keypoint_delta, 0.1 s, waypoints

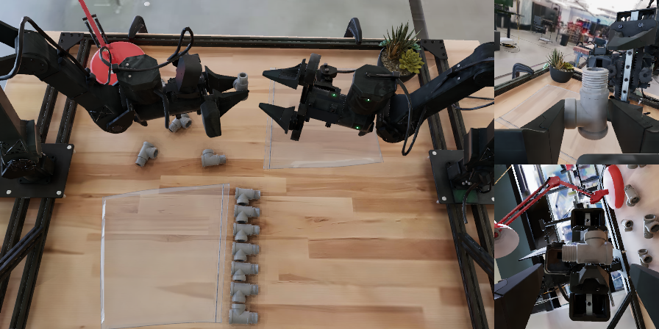R 46 579 400, -95 4 31, -4 96 -27, 73. L -5 591 417, 96 5 28, 28 -25 -93, 35. Camera 749, 1 92 39, 100 -1 0

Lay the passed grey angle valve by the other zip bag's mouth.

R461501513499496498500505497 L500501501490506532510488467
